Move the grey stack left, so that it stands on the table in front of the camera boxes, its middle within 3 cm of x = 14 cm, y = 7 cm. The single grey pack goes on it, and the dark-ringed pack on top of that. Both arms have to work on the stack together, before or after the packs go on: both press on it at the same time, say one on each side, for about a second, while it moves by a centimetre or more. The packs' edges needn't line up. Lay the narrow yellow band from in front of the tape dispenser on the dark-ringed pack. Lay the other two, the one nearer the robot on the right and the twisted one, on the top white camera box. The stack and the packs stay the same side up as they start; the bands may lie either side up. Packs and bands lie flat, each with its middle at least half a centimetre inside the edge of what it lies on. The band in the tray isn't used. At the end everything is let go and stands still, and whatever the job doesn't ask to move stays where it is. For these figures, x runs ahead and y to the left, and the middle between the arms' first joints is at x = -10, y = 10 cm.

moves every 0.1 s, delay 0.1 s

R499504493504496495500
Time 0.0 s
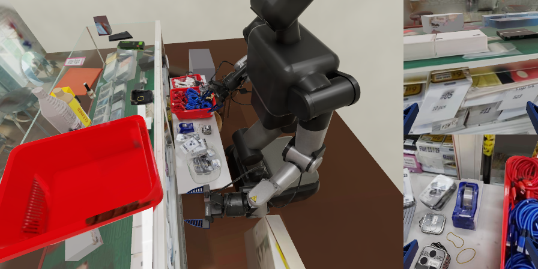C554 R501698439426560470464503593103e597630498 L481699296404526503503500600102e597665336

R497507485507492490500
R492507470511485484500
R490511463515481478500
R485508458517478478500e381551482
R482507458517477479500e383541458
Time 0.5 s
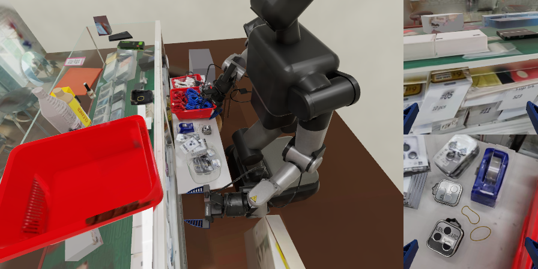C554 R502707428461588473443500582103e568642500 L481699296404526503503500600102e597665336

R482504466512483485500
R484502476508489491500
R494502489504495495500
R496499495
Re495498501
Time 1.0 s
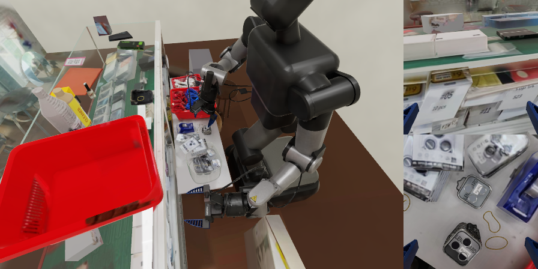C554 R497709418481596480430500571103e539651487 L481699296404526503503500600102e597665336

Re496498502
hold
hold
hold
R504507493500503500460
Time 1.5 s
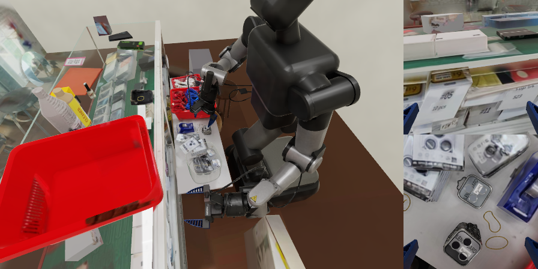C554 R497709418481596480430501571103e539652485 L481699296404526503503500600102e597665336

R508513486500506500460
R516524473500510499460
R520531465500513499467e510518467
R526535459499514499480e514518462
R525536459500515499493
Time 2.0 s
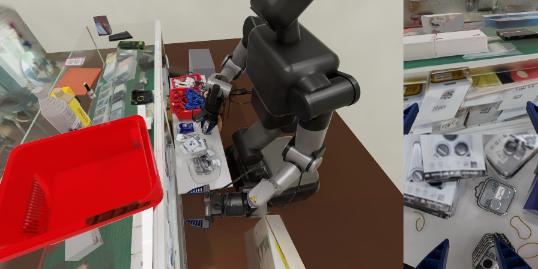C554 R502721405475596485447499585037e543658474 L481699296404526503503500600102e597665336

R524535464500512498500
R519533471500510499500
R512525484500507499500
R509518491500503499500e494500493
R502511497e488498500
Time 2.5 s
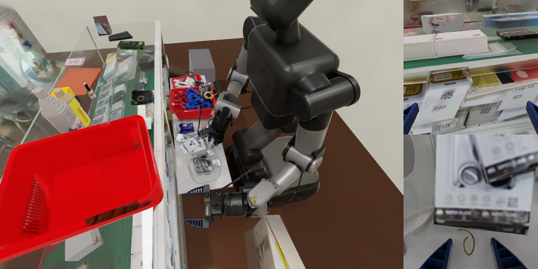C554 R511735392475596489462501592037e548662461 L481699296404526503503500600102e597665336

R499507500
R499503501
hold
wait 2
R500501500
R500502500
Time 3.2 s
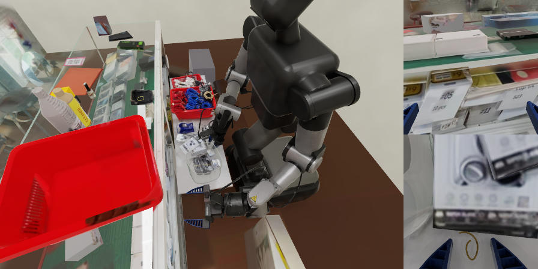C554 R511737392475596489461500592037e546662461 L481699296404526503503500600102e597665336

R500503500
R500503500e490498502
R500503500e488497502
R498502501
R500502500
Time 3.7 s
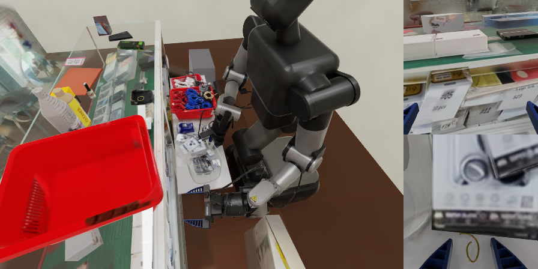C554 R511738392475596489461501592037e544661461 L481699296404526503503500600102e597665336

R500500500
hold
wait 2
R500500500500500500464
R500501500500500500464
R500501500500500500479
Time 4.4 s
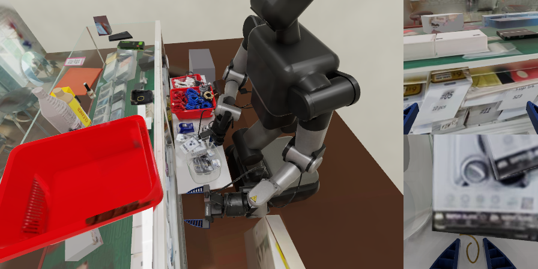C554 R510738392475596489461500592013e543661461 L481699296404526503503500600102e597665335

R500501500500500500488
R500500500500500500488
R500501500500500500488
R500490500 L503499508498504498460
R501480500 L507499516495509496460
R495464498499497500490 L513499528491516493460e523489476
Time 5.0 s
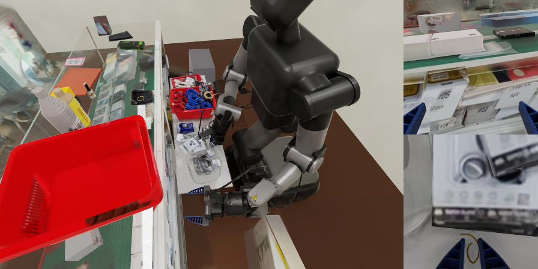C554 R511734392475596490461500592013e540660462 L482698299405529508509503600069e600663332

R491453498499495500490 L518499538488521491460e526485468
R468460494499482502490 L522499546485526489460
R450474492499469502490e447476511 L523499548485528488461
R443486497499471503490e449474511 L523497547484529488476
R448493498500475503490 L523497548484529488494
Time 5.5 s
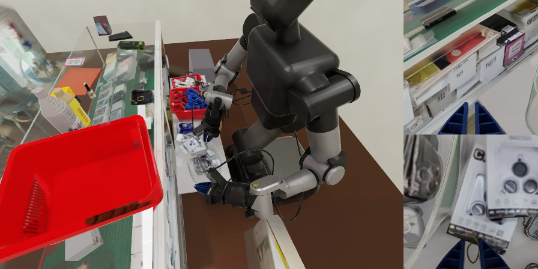C554 R497719389481596480429501571013e528655464 L492698322424552538554520582000e606656318

R470504499500486501490 L522496548484529488500
R483510500500495501490 L521495548484529489500
R497511501 L518495543486526490500
R499507501 L516496538487522491500
R500503500 L511496528491516495500
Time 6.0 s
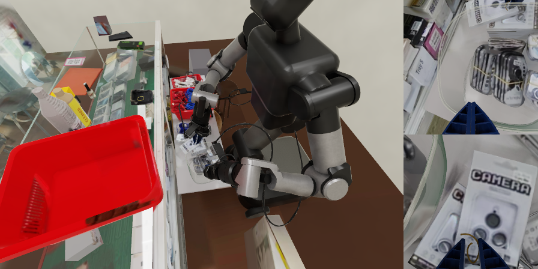C554 R488722389484596477420501560013e520650465 L504697344459577549589521542000e598650304

L508497522494512497500e479487480
L505499510497506498500e488488484
L502499503498503499500
hold
hold
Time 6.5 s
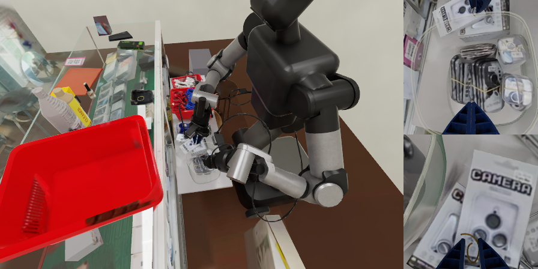C554 R489723389484596477420501560013e521650465 L506696349467581548593520531000e592648299

hold
hold
R500500499500500500540 L502503510502500502500
R500499500500500500540 L504506520503500504500
R503496506500505499539 L511511537506499507500
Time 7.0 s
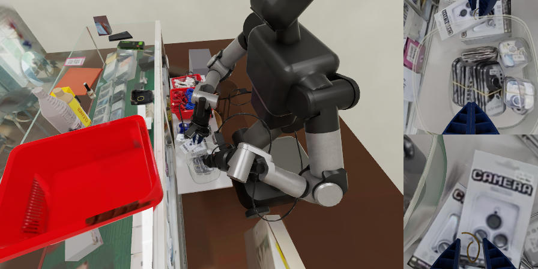C554 R489723389484596477420501560042e521651466 L506697353464579549592522531000e595649303

R505493512501510499519 L513513549507499509500e533513528
R508494519502515498506 L518517558509499509500e537514536
R511496524501518497500 L518518562509499511500
R514499531502523496500 L519523562510498510500
R517502537503528495500 L519526561510498509500
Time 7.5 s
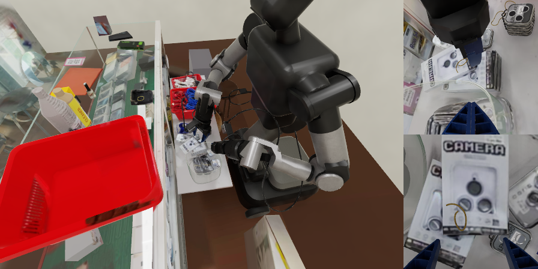C554 R493721400482597486442502581060e526653470 L511704381447562559585537537000e609655318

R518503536502528495500 L517533556508498508500
R518504536502528495500 L516538554507498508500
R515505532502524496500 L513540545506499506500
R513505527502520496500e512499515 L511539538505500504500
R510505521501516497500e506497513 L506530526503500503500
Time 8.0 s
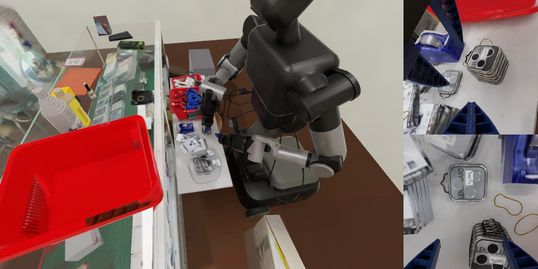C554 R501723417486599497486501599060e536655476 L517722406437546563577544545000e612659330

R507505518501512498500 L506523518501501502500
R505503509501506499500 L502511508
R501501503 L501504503
hold
hold
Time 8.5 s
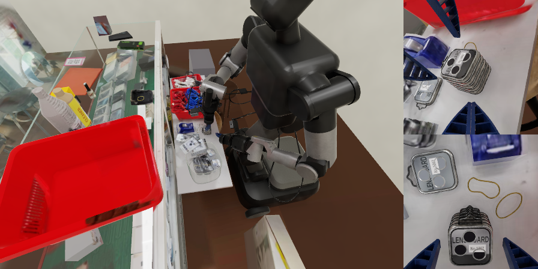C554 R503725421488599500496500600060e539655479 L519728410437544564577545545000e603662329

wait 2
R500510500 L494505507
R500520500 L487510513
R502525502 L484511516
R501524501 L485511515
R501514501 L492506509
R502505501 L497501503
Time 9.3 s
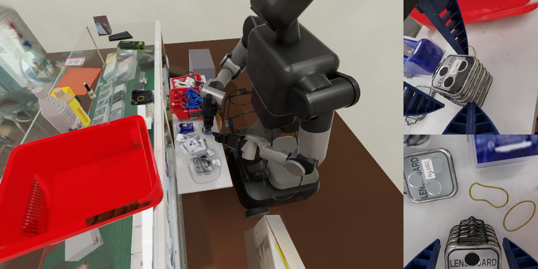C554 R503734421488599499496500600060e540656478 L512732417437544564577545545000e597664333

R501501501
hold
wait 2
R500500501499500500460
R501500500499500500460 L499500501
R501499499500500500460
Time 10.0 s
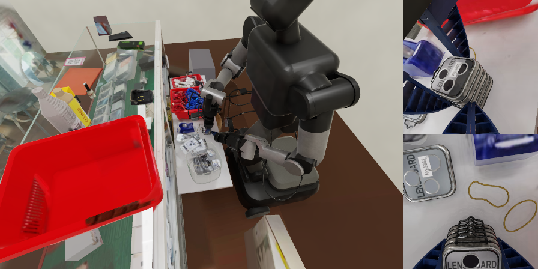C554 R503734421488599499496501600047e540656478 L513733417437544564577545545000e596665334

R501499499500500500460
R500499499500500500460
R505497492500497500490 L496498498
R508495486499494500490 L497496495
R510495478499490500490 L500494491
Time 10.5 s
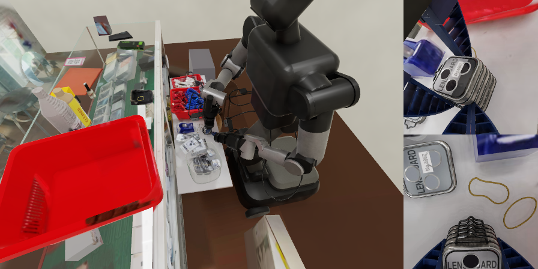C554 R504734420487599500492499600047e539656477 L512732416437545564577545545000e596664332

R512495473498486499490 L504494487
R513497470498485499490 L506496485
R514499471498486498490 L507496485
R513500472498488498490 L506496485
R512500472498492499490 L505496485
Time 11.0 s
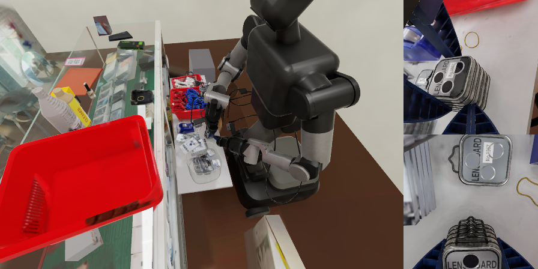C554 R508733410487599498470499595047e536657472 L516732407437545563577545545000e598662325

R512500473498495499490 L505496485
R512499474498496499490e493501484 L504495486
R509499482498498499490e492499490 L501495493
R508500484 L500496494
R509501482 L501497493
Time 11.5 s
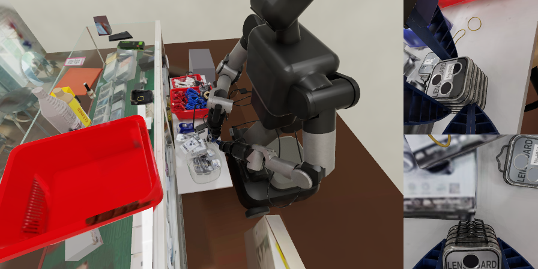C554 R510733402487599497466499594047e534657466 L519732400437545563577545545000e596659317

R509501482 L501497493
R508500485 L500496496
R507501487e493498493 L499497498
R507501488e492497494 L498497499
R506501488 L498497499
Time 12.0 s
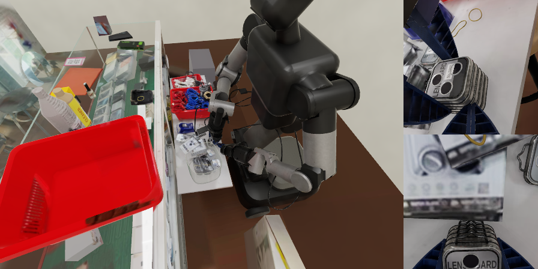C554 R512734398487599497466498594047e532657462 L520733395437545563578545545000e595657313

R507501488 L498497499
R507501488 L498497499
R507501489 L498497500
R506500490e494498497 L497497501
R506500492e494498498 L497496503
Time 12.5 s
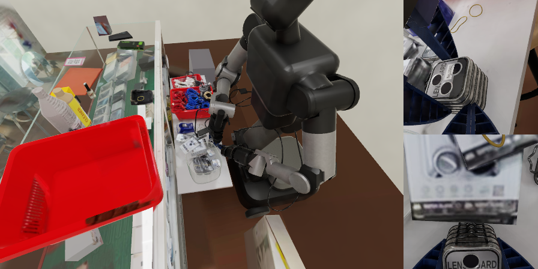C554 R512734396487599497466498594047e531657461 L521734394437545563577545545000e593657311

R506500492498498498490 L498496503
R507500492 L498496503
R507500492 L498496503
R507500492 L498496503
R507500493 L498496503
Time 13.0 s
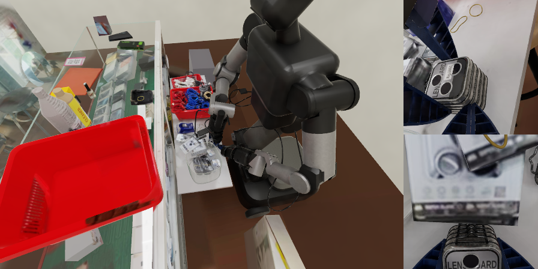C554 R512734396488599497465498594047e530656461 L521734394437545564577545545000e594656310

R507500493 L498496503
R507500493 L498496503
R507500493 L498496503
R507500493 L498496503
R507500493 L498496503
R505500496498499499514 L505491496
R503500499498499499512 L513486488
R505495503498500500510 L521481480
R507490504497500502500 L526480475
R509487503497499502500 L522483479
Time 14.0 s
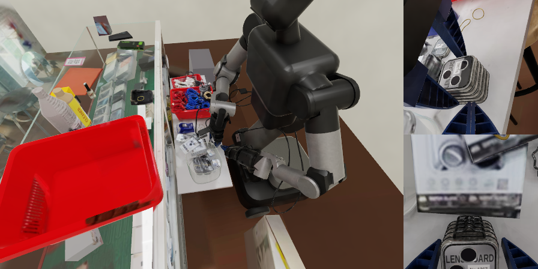C554 R514732396487599494465501593058e530656463 L528727386437544564577545545000e598651304

R510488504498499502500e499497512 L516487485
R506493502 L509493493
R502498501 L504498499
L502499502
L502500501
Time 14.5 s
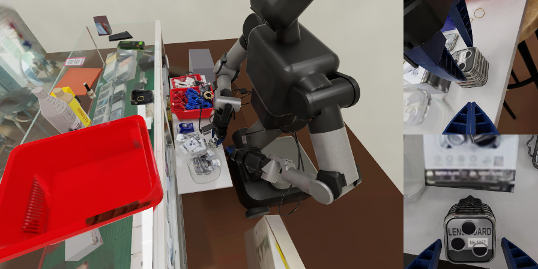C554 R517729397485599492464502593058e530656466 L532723382437544564577545545000e602645299

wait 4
R500499499499500500460
R500500499500500500460
R500500500500500500460
R500500500500500500460
R500500500500500500460
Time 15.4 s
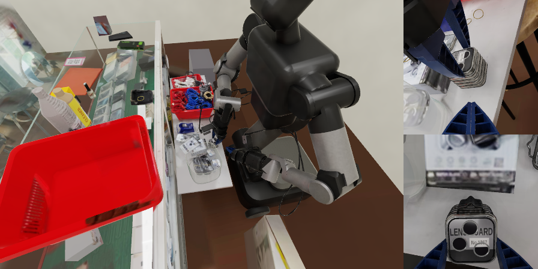C554 R516729397485599492464502593045e530655467 L532723382437544564577545545000e602645299

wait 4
R499491501
R498482502500498500490
R487476511499485500490
R477475521499472500490
R466484529499465502490
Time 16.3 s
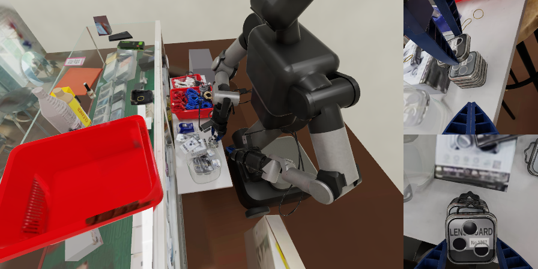C554 R513721401489599488444504583045e525650473 L532723382437544564577545545000e602645299

R465494530499461502490
R464500534500461502490
R463502534500461502490
R466502532500465502490
R469502530501468501490
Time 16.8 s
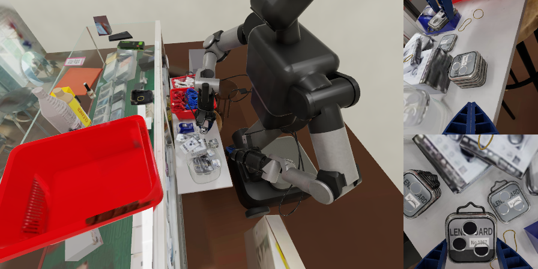C554 R498720416500598481402504522045e514634488 L532723382437544564577545545000e602645299

R476501523501476501490
R480501517500484501490
R491501509500492500490
R495500505
hold
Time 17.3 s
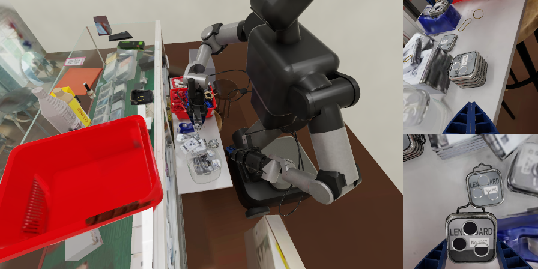C554 R491721422504598481400503495045e510628489 L532723382437544564577545545000e602645299

hold
R495504491500497500490
R490508482501494500490
R489521476501494500490
R489532477500494501490
R495530488500496500490
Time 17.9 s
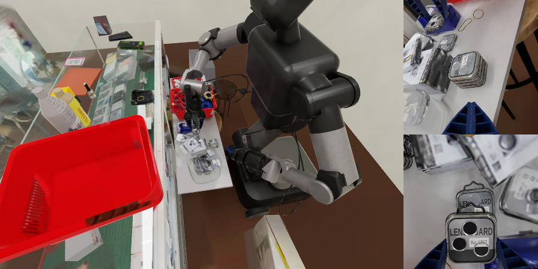C554 R486729414505598482401502486045e508631482 L532723382437544564577545545000e602645299

R499522497
R500514501
R501509500
R500504500
hold
